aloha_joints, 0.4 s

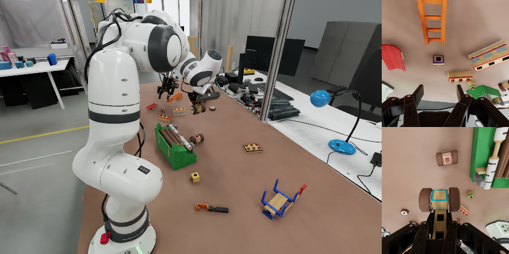R joints 44 14 0 -112 38 143 106, 449 1 248, -1 53 -85, -100 -3 0, 32. L joints 6 9 -1 -139 -33 111 -18, 350 434 110, -42 -55 -72, 73 -68 9, 69. Camera 53 -936 716, 30 79 -53, 93 -36 0
[0.098, 0.150, -0.026, -2.420, -0.573, 1.941, -0.319, 0.80, 0.771, 0.240, 0.001, -1.950, 0.665, 2.488, 1.845, 0.37]

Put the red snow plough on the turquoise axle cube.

[0.110, 0.121, 0.012, -2.472, -0.360, 2.054, -0.236, 0.79, 0.771, 0.240, 0.001, -1.950, 0.665, 2.488, 1.845, 0.00]
